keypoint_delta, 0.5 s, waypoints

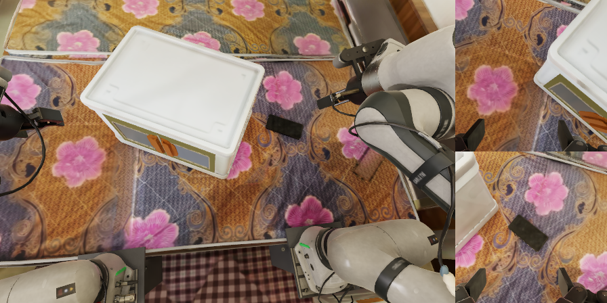R 348 537 387, -5 93 37, 94 -8 33, 89. L -430 530 265, -2 93 38, 94 -11 32, 89. Camera 925, 6 93 37, 100 -7 0

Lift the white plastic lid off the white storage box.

R342512659572513436443518456 L551516603439520456568510434
